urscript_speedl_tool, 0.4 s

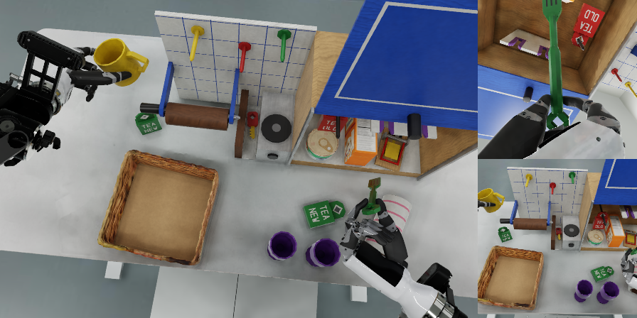R 214 555 123, 4 -11 99, -93 35 7, 11, tips -3 147 195, -4 162 211, -19 118 166, -41 124 160, -62 131 156. L -223 596 393, 77 43 47, -60 23 76, 63, tips 12 106 204, 12 185 213, 27 115 170, 49 119 164, 70 124 158. Camera 757, 1 95 32, 100 -1 0

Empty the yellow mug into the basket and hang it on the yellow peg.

speedl(in_tool([-0.052, 0.048, 0.024, -0.09, 0.20, 0.29]), a=5) # right
rq_move(255) # right
set_thumb([0.000, 0.000, 0.000]) # right
set_index([0.000, 0.000, 0.000]) # right
set_middle([0.000, 0.000, 0.000]) # right
set_ring([0.000, 0.000, 0.000]) # right
set_little([0.000, 0.000, 0.000]) # right
speedl(in_tool([-0.057, -0.092, -0.025, 0.25, -0.09, -0.20]), a=5) # left
rq_move(204) # left
set_thumb([0.000, 0.000, 0.000]) # left
set_index([0.000, 0.000, 0.000]) # left
set_middle([0.000, 0.000, 0.000]) # left
set_ring([0.000, 0.000, 0.000]) # left
set_little([0.000, 0.000, 0.000]) # left
